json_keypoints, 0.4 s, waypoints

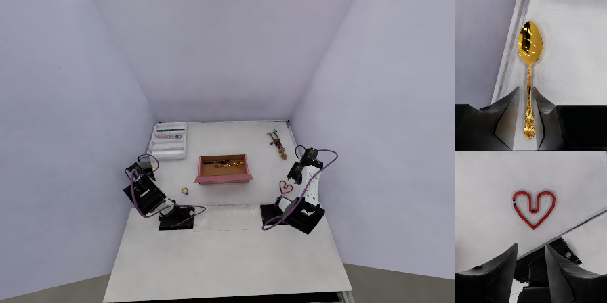R 151 -391 133, 22 -15 -96, -61 -79 -1, 36. L 246 519 34, 63 32 -71, 28 -94 -18, 16. Camera -167 16 957, 54 -3 -84, -3 -100 1
{"right": {"points": [125.3, -372.9, 249.0, 168.4, -369.2, 133.7, 134.4, -413.3, 133.0]}, "left": {"points": [171.1, 480.6, 119.0, 251.2, 502.3, 30.5, 241.0, 536.5, 37.0]}}

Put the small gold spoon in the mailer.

{"right": {"points": [125.2, -373.0, 249.1, 168.4, -369.1, 133.7, 134.4, -413.4, 133.0]}, "left": {"points": [180.5, 484.2, 102.6, 264.0, 506.1, 17.2, 253.9, 540.9, 24.2]}}
